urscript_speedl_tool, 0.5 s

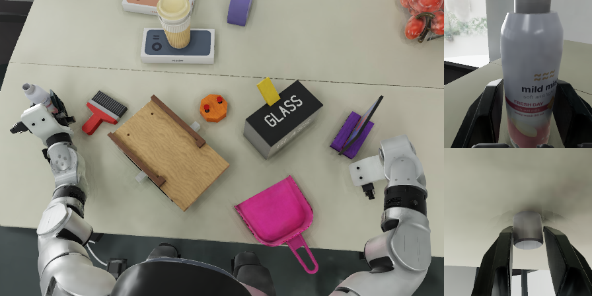R 385 710 206, 45 89 6, -15 1 99, 24. L -396 663 366, -45 -2 89, 89 -6 44, 36. Camera 728, 0 94 35, 100 0 0

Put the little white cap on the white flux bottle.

speedl(in_tool([-0.033, 0.020, -0.087, -0.13, -0.09, -0.09]), a=5) # right
rq_move(255) # right
speedl(in_tool([0.058, 0.021, -0.014, -0.08, 0.03, 0.06]), a=5) # left
rq_move(255) # left
